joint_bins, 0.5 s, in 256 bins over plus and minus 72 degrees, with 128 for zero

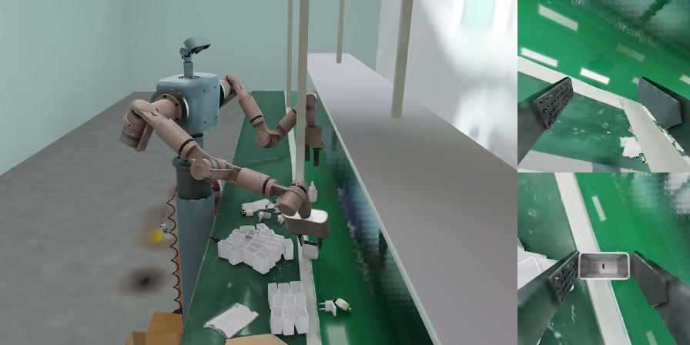R joints -28 75 77 -20 49 87 -101, 611 -272 56, 2 51 -86, 100 -2 1, 60. L joints -128 -106 85 -105 24 137 -29, 440 422 130, 6 0 -100, 66 -75 4, 82. Camera 942 -1739 873, -32 88 -34, 94 34 0

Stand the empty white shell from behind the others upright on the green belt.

131 129 128 134 127 126 125 156 128 128 128 128 128 128 128 254
